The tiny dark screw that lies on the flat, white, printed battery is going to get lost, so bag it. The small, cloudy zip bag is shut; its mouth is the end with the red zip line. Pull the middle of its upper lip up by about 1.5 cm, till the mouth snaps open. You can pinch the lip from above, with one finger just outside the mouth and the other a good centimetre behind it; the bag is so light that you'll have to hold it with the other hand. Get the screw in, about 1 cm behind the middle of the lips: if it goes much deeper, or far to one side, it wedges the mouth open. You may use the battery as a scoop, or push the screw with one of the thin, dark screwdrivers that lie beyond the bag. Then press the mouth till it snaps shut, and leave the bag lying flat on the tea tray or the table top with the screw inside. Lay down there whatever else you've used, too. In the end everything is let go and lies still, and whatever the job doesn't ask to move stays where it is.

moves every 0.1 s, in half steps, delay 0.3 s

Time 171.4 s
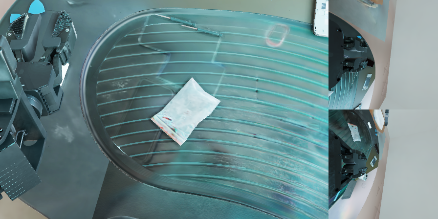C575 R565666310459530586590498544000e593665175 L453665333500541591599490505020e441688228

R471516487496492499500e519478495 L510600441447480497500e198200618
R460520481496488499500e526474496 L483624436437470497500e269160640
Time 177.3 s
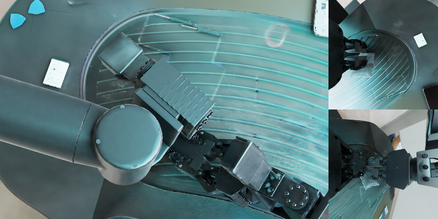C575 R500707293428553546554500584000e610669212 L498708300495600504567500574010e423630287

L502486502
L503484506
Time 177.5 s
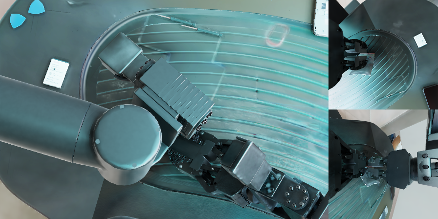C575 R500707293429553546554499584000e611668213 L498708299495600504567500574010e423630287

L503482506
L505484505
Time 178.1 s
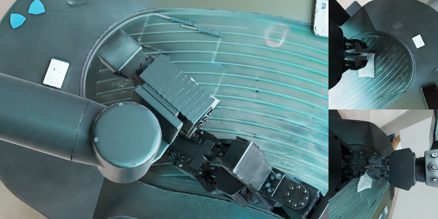C575 R500706294428553546554499584000e611668213 L498706299495600504567501575010e423628287

L505492503
L503494504
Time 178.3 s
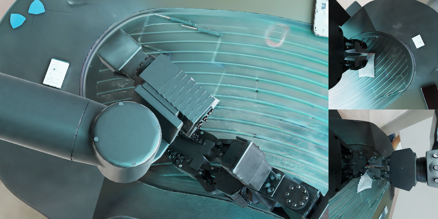C575 R500706294428553546554499584000e611668213 L498706299495600504567501575010e423628287

L500496502
hold
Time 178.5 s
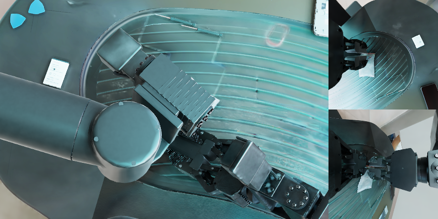C575 R500707294428553546554500584000e611668213 L498705300495600504567500575010e423628287

hold
hold
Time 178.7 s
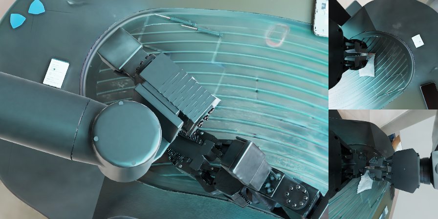C575 R500707293428553546554500584000e611668213 L498705300495600504567500574010e423628287

hold
hold
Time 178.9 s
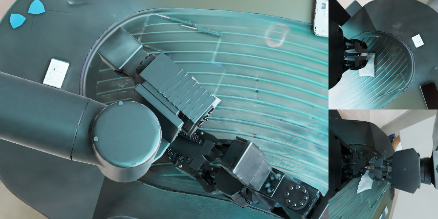C575 R500707293428553546554500584000e611668213 L498704300495600504567500574010e423628287

hold
hold
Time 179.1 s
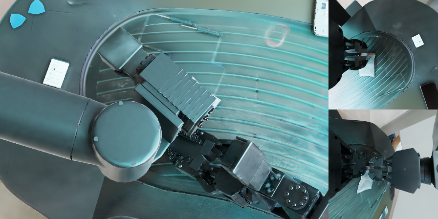C575 R500707293428553546554500584000e611668213 L498704300495600504567500574010e423628287

L500500500500500500515
L500500500500500500515
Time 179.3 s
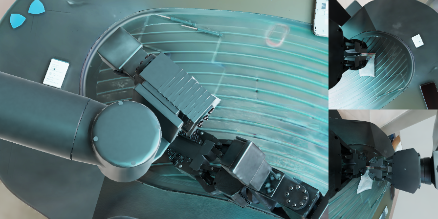C575 R500707293428553546554500584000e611668213 L498704300495600504567500574010e423628287

L500500500500500500513
L500500500500500500506
hold
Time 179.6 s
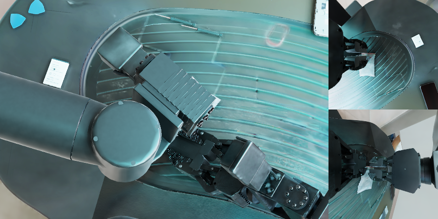C575 R500707293428553546554500584000e611668213 L498704300495600504567500574015e423628287

hold
hold
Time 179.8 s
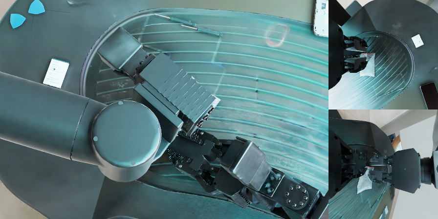C575 R500707293428553546554500584000e611668213 L498704300495600504567500574022e423628287

hold
L500492500
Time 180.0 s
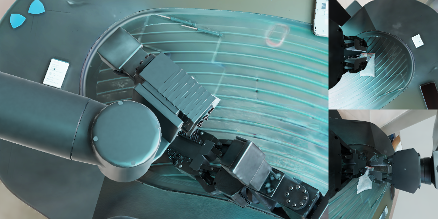C575 R500707293428553546554500584000e611668213 L498704300495600504567500574023e423628287

L500484500
R500496500 L487472506502508502523
R502492498 L470468513507518503523
R505480495 L436478531515536504518
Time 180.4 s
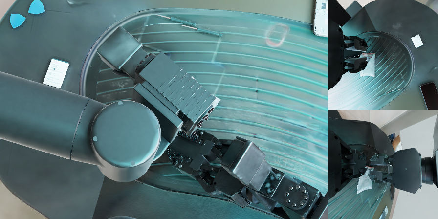C575 R500707293428553546554500584000e611668213 L498703300495600504567500574023e423627287

R511474492 L408492542519552505508
R523480482 L392498545519556507500
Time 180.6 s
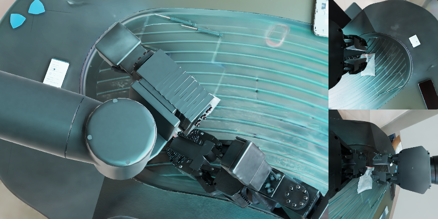C575 R500707293429553545553500585000e611668213 L496701300495600505570500571033e420625287

R534486474 L394496545519556507500
R535490469 L398496544519556507500
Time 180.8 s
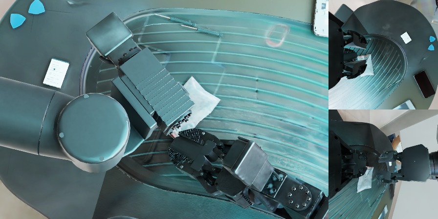C575 R501704293428553545553500585000e612667213 L489699304495599512581497559044e412621284

R535492469 L400498544519556507500
R524494477e532450484 L402504544519548507500
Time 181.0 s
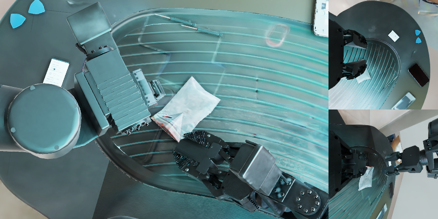C575 R504703291429553546553499585000e615664211 L479699308497598520592495539045e400616276

R516498485e524462496 L406510541517542505500
R507498495 L413514538515540505500
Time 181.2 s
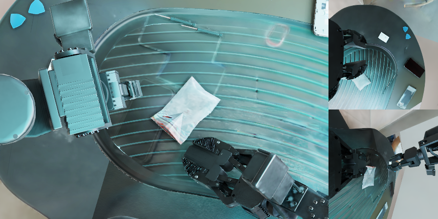C575 R508702288429553546554499584000e618659207 L470698312500596527598495518046e390613268

R502500498 L417516537513538506500
R500498500 L441512524509528505500
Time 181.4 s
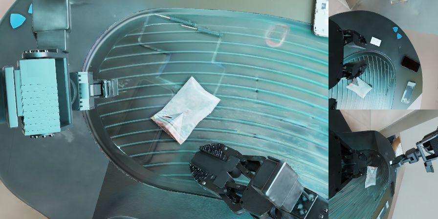C575 R510701286429553546554499584000e621654206 L460699316504594534600496499046e384611261

L458508517507516503500e488510476
L483504509504508501500e494510487
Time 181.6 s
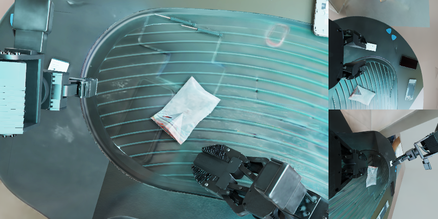C575 R510701285429553546553499584000e622652206 L452700320509592538599497483046e380611255

L492504503
hold
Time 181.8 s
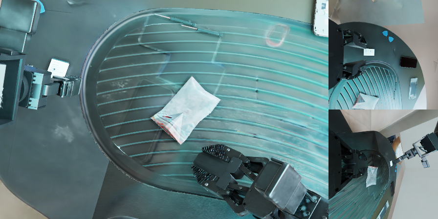C575 R511701286429553546554499584000e622652206 L447701322511591540597500475046e378611251

hold
hold
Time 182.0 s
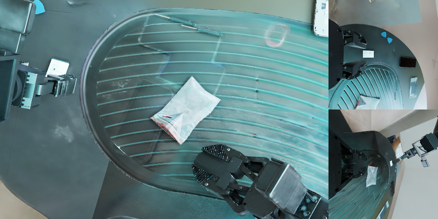C575 R511701286429553546554499584000e622652206 L445702323511591541596500473046e378612250

L500516500
L498528500
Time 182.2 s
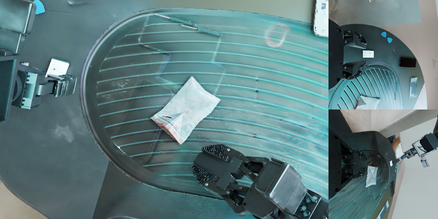C575 R510701285429553546554500584000e622652206 L445702323511591541596500473046e378612250

L498536500
L498536500
L498528498
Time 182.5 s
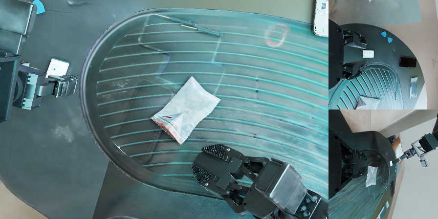C575 R510701285429553546554500584000e622652206 L445703323511591541596500472046e378613250

L498518498
L500508500
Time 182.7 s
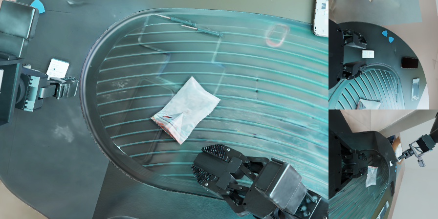C575 R510701285429553546554500584000e622652206 L445707323511591541596500472046e378614251

L500504500
L500502500498500500477
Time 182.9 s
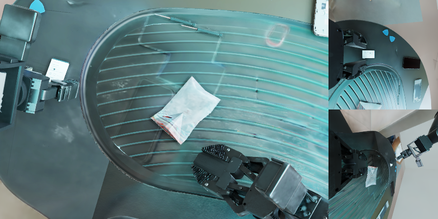C575 R510701285429553546554500584000e622652206 L445709323511591541596500472046e378614251

L500502500498500500477
L500502502500500500481
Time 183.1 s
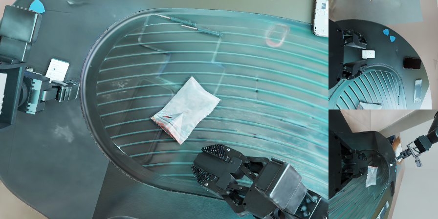C575 R510701285429553546554500584000e622652206 L445709323511591541596500472046e378614252

L498502500500500500491
L500502500500500500491
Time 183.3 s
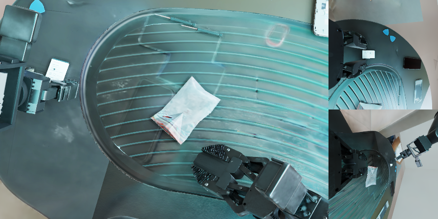C575 R510701285429553546554500584000e622652206 L445709323511591540596500472037e379614252

L500502500500500500491
L500496500
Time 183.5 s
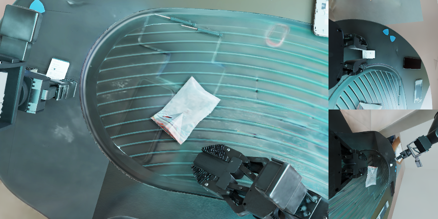C575 R510701285429553546554500584000e622652206 L445709323511591540596500472033e379614252

L500492500
L504480497
L505468495
L536476473502516498490
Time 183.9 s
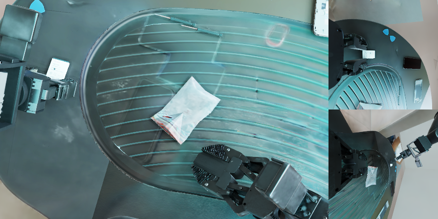C575 R510701285429553546554500584000e622652206 L445709323511591540596500472033e379614252

L563488452502532498490
L576496436500536500490
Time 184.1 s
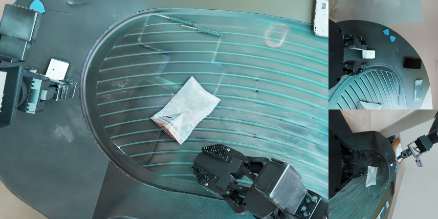C575 R510701285429553546554500584000e622652206 L445708322511591540596500473033e378614252

L578496436500536500490
L580498433500538500490e512514522
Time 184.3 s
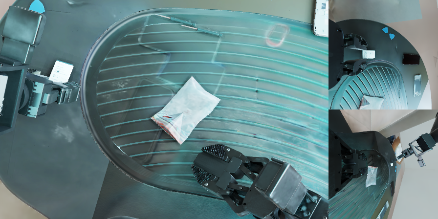C575 R510701285429553546554500584000e622652206 L449706319515591539594500466032e378613251

L580500433500536500490e515518526
L576502438500534500490
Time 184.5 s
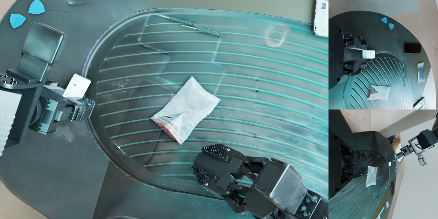C575 R510701285429553546554500584000e622652206 L457706312519591537589500454032e379613253

L569502443502534500490
L562502449502530500490
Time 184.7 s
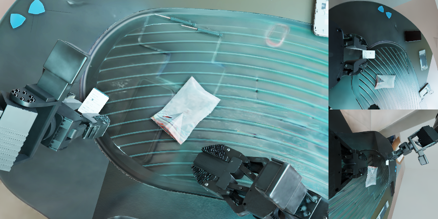C575 R510701285429553546554500584000e622652206 L465706306524591534582500443032e380614255

L558502449500526500490
L551502455500522500490
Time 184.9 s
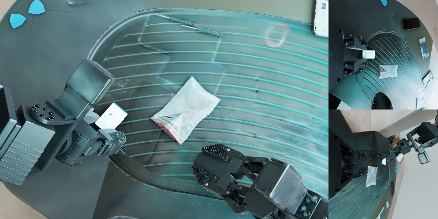C575 R510701285429553546554500584000e622652206 L472706300528591531575500434032e382615258

L546502461500520500490
L532502474500514500490
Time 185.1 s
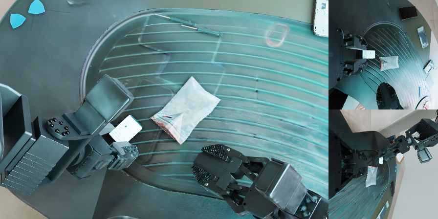C575 R510701285429553546554500584000e622652206 L478706295531591528568500426032e385616262

L520500484502508500490e510510508
L509498492e502510502
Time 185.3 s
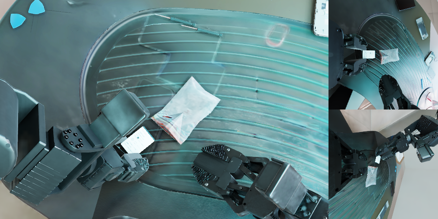C575 R510701285429553546554500584000e622652206 L483707290532591526562500422032e387616265

L505498495
hold
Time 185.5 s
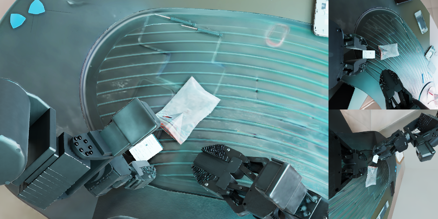C575 R510701285429553546554500584000e622652206 L485707288533591524559500419032e389616267

hold
hold
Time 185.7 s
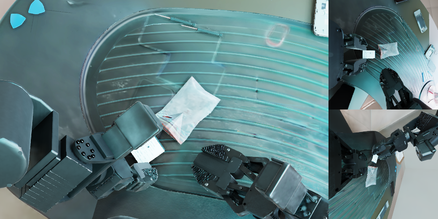C575 R510701285429553546554500584000e622652206 L486707287534591524558500419032e389617267

L505498505496504503490
L508498511493504505490
L510496523491502508490
L510496523491502508490
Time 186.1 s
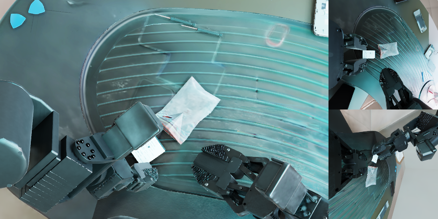C575 R510701285429553546554500584000e622652206 L486707287534591523558500418032e390617268

L510494523493502507490
L509494519493500507490
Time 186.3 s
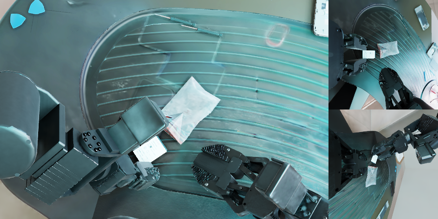C575 R510701285429553546554500584000e622652206 L487707288532593520556499417032e392616270

L509494515495500505490
L506496511
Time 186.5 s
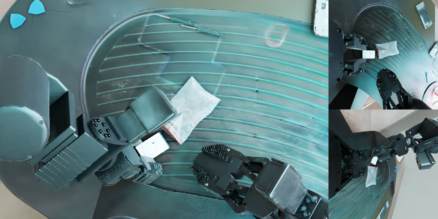C575 R510701285429553546554500584000e622652206 L488707290529594517556497417032e396614274

L503496508495498505490
L503494504490498510490
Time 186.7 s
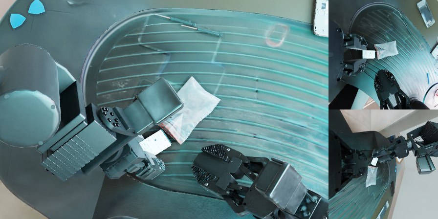C575 R510701285429553546554500584000e622652206 L489707291527595514555497417032e399613276

L501492508488500512490
L499492506488500512490
